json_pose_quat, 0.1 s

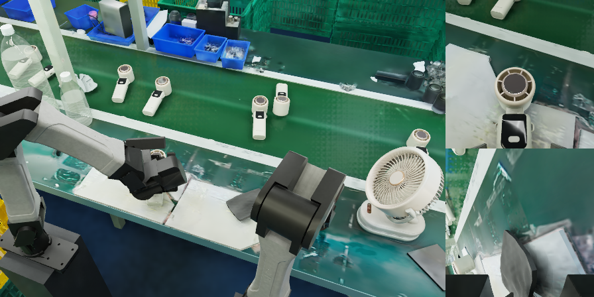R 279 -198 25, 45 66 -61, -35 -50 -80, 21. L 265 87 32, 77 32 -56, 40 -92 2, 74. Camera -269 -307 811, 66 25 -71, 35 -94 0
{"right": {"position": [0.279, -0.198, 0.025], "rotation": [0.424, -0.855, 0.268, -0.130], "gripper": 0.021}, "left": {"position": [0.265, 0.087, 0.032], "rotation": [0.085, -0.863, -0.186, -0.462], "gripper": 0.074}}

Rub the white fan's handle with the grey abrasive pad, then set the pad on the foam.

{"right": {"position": [0.269, -0.206, 0.021], "rotation": [0.423, -0.855, 0.272, -0.128]}, "left": {"position": [0.262, 0.094, 0.019], "rotation": [0.098, -0.870, -0.179, -0.448], "gripper": 0.072}}
